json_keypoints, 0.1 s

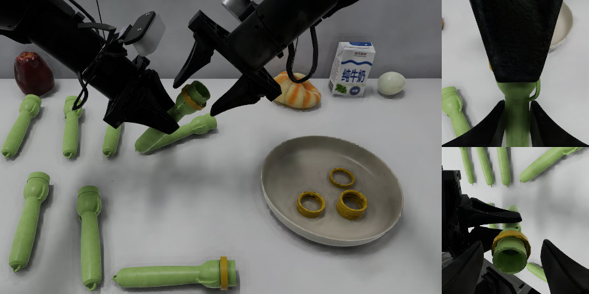R 401 14 162, -2 68 -73, -4 -73 -68, 56. L 399 57 119, -6 -71 -71, -100 5 3, 21. Camera 10 -10 429, 73 -1 -68, 0 -100 1
{"right": {"points": [402.8, -68.6, 249.4, 402.5, 41.3, 187.8, 399.2, -14.2, 135.9]}, "left": {"points": [405.9, 141.6, 203.2, 378.9, 57.9, 119.1, 419.4, 55.8, 118.0]}}

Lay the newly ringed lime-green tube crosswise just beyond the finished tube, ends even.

{"right": {"points": [400.1, -92.5, 273.3, 400.4, 16.2, 209.7, 397.1, -40.8, 158.5]}, "left": {"points": [388.7, 138.7, 204.1, 371.4, 63.3, 111.5, 396.1, 62.4, 110.9]}}
